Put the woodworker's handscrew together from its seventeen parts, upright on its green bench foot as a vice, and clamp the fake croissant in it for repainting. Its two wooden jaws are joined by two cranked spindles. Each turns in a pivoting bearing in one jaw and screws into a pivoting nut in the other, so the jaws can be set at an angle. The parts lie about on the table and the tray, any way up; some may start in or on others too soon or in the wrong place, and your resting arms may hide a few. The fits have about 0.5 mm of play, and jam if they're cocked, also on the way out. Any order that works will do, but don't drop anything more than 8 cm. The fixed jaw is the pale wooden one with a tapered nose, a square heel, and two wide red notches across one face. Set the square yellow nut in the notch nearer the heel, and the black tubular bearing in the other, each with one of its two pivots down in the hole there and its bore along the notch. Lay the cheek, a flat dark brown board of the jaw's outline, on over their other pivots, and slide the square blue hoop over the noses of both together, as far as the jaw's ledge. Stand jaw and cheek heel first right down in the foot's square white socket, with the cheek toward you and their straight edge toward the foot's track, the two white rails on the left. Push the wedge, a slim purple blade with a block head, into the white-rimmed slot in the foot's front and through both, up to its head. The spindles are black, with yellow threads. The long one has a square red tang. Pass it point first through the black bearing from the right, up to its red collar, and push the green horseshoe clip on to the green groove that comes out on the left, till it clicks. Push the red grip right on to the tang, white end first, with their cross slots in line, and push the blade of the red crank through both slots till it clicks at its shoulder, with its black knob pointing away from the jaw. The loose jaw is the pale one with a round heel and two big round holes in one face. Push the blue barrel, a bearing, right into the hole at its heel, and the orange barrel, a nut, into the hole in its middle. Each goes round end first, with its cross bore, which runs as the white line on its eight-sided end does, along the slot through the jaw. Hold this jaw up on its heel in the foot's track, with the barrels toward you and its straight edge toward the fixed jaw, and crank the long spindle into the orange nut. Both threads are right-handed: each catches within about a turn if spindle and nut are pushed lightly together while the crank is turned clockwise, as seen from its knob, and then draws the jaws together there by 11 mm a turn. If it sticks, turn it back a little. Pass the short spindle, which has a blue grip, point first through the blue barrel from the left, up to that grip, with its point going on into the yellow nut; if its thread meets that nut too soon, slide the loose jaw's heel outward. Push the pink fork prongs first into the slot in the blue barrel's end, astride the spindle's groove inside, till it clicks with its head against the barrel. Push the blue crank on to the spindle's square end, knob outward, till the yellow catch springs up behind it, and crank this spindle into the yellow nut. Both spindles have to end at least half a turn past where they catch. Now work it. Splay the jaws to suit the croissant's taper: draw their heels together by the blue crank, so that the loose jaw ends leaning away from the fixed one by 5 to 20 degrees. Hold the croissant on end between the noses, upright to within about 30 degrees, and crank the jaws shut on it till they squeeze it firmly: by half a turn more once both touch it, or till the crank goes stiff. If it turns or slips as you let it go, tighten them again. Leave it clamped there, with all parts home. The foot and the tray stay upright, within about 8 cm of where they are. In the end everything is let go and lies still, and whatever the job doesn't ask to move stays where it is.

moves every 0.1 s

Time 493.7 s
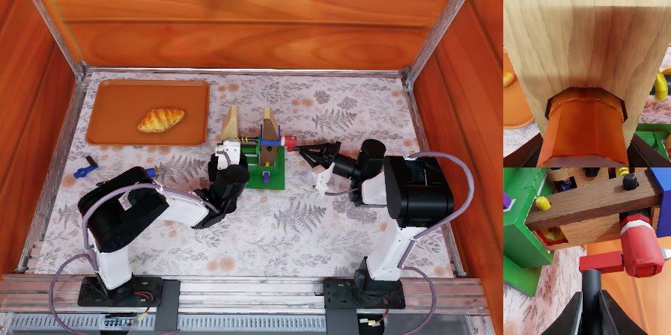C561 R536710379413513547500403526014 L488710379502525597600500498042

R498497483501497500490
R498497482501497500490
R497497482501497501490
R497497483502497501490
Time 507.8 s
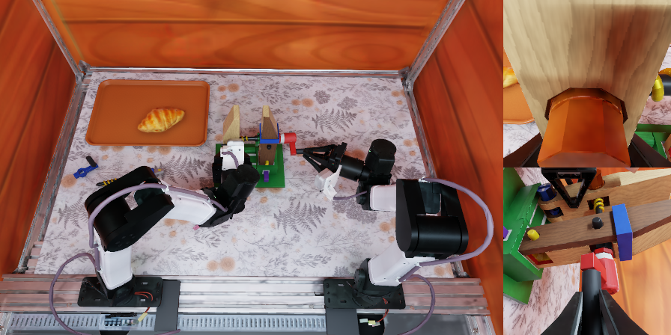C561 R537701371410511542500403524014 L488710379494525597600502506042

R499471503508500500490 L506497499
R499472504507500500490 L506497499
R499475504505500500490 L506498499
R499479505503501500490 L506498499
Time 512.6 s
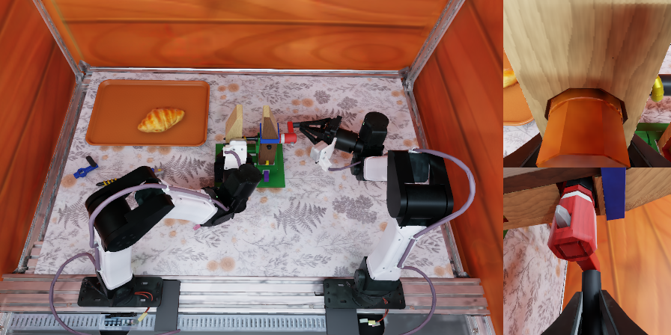C561 R535700391410509542499402520014 L490709379495526596600503504042

R502528489490502500490 L503499499
R502527488490501500490 L502499499
R501525487491500500490 L502499499
R501524487492500500490 L502499499
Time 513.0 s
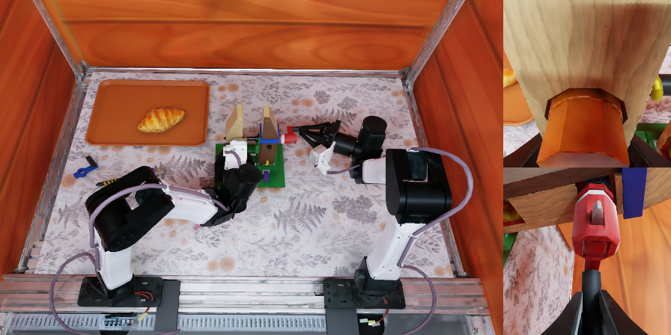C561 R535703390410511543499403522014 L490709379495526596600503504042

R501524486493500501490 L502499499
R501523486493499501490
R501519485494499501490
R500514485495499501490
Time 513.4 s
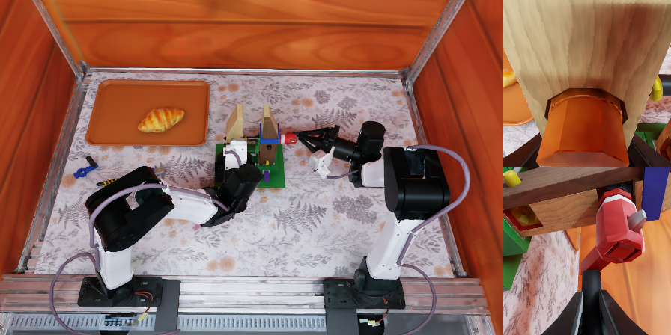C561 R535707388410511542499403523014 L490709379495526597600502504042

R500512483496499500490
R500512483496499501490
R500511482496499501490
R500509482497499501490
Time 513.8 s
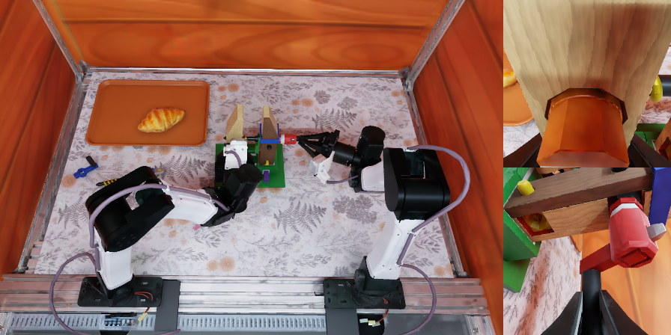C561 R535709385410511542499403524014 L491709379495526597600502504042

R499507483
R500505483498499501490 L501500500
R500504483 L502500500
R500502482499498501490
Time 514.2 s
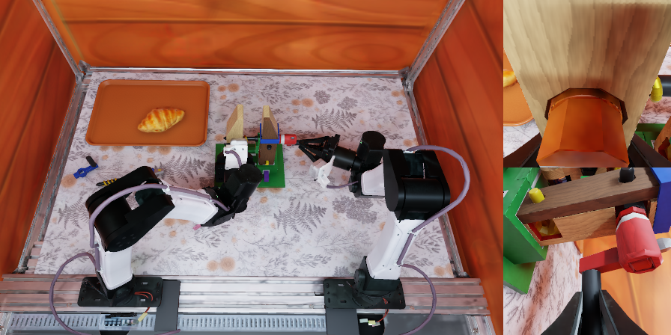C561 R536710383410511542499403523014 L491709379496526597600502504042

R499501482
R500500487499499500490
R501499492499501500490
R501499495
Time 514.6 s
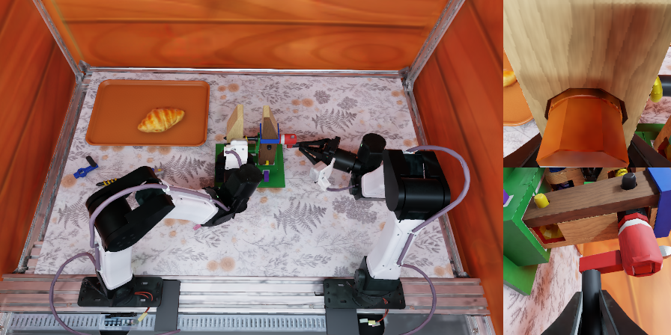C561 R536710382410510542499403522014 L491709379496526597600502504042

R501499495
R501499495
R501499495
R501499495
R501499495
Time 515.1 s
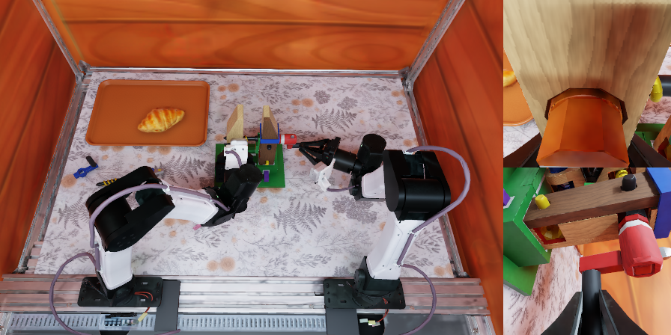C561 R536710381410510542499403522014 L491709379496526597600502504042

R501498496
R501498498
R500499500
hold
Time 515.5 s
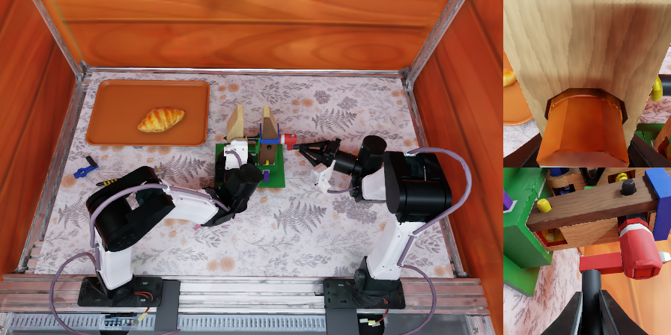C561 R536710380410511542499403523014 L491709379496526597600502504042

hold
hold
hold
hold
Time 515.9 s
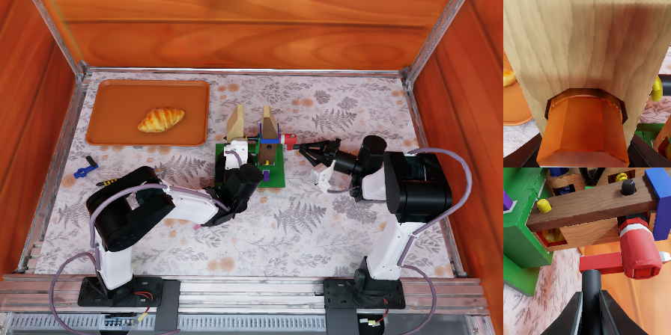C561 R536710380410511542499403523014 L491709379496526597600502504042

hold
hold
hold
L500500500
L499501500
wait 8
L499501500500500499528
L499501500500500499528
L499501500500500500526
L488504503499496503500
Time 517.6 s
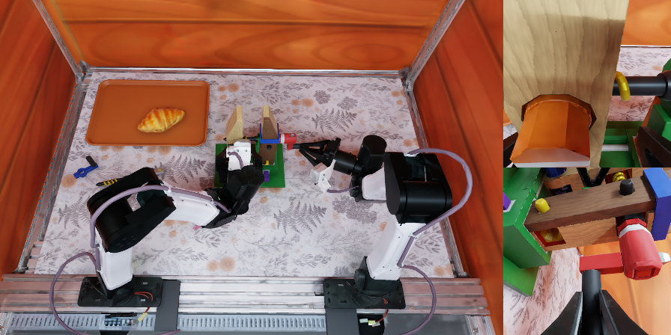C561 R536710380410511543499403523014 L494708378501525597600499499069

L486504504499496503500
L487504503499496503500
L488504503499497503500
L490504501499497503500
L491504501499497503500
L491504500499498503500
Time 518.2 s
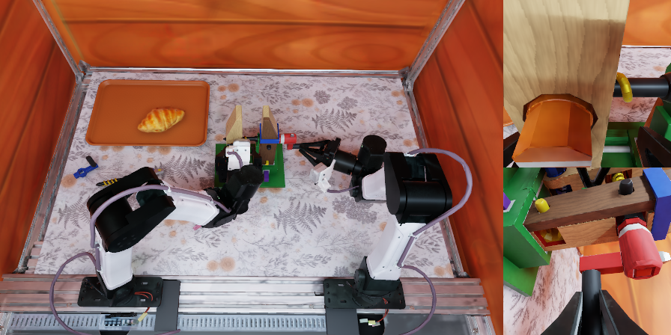C561 R536710380410511543499403523014 L494708379500525597600499500069

L492504500499498503500
L493504499499498503500
L494504498499498503500
L495504498499499503500
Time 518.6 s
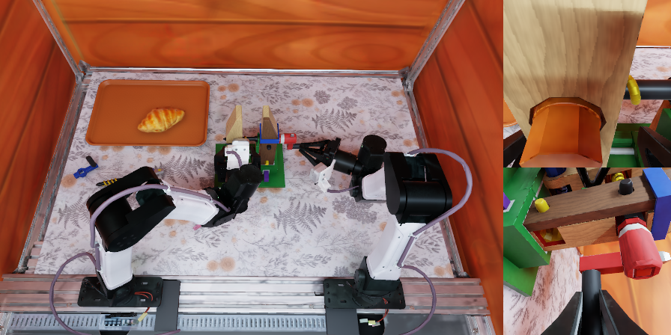C561 R536710380410511543499403523014 L493709379499525597600499501069

L496503498
L497502499
hold
hold
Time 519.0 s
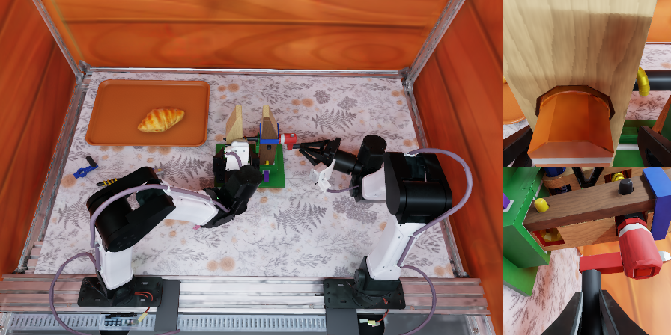C561 R536709380410511543499403523014 L492710379498526596600501502069

hold
hold
R501501500500500500522
R500501500500500500522
R500501500500500500519
